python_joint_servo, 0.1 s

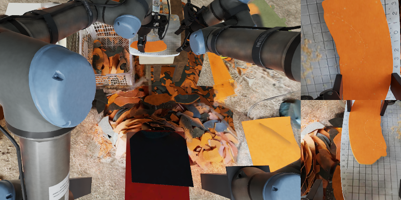R joints -69 -121 -104 -31 122 -66, 604 -146 54, 0 57 -82, 100 0 0, 87. L joints -111 -132 -79 -59 90 77, 622 2 12, 0 0 -100, -99 16 0, 57. Camera 74 -9 758, 35 -2 -94, -2 -100 1
right.servo_j([-1.205, -2.118, -1.810, -0.546, 2.135, -1.147])
right.gripper.move(0.087)
left.servo_j([-1.942, -2.298, -1.387, -1.022, 1.570, 1.350])
left.gripper.move(0.057)

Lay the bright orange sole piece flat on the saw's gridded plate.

right.servo_j([-1.197, -2.145, -1.790, -0.545, 2.158, -1.172])
left.servo_j([-1.939, -2.301, -1.381, -1.030, 1.567, 1.344])
left.gripper.move(0.072)
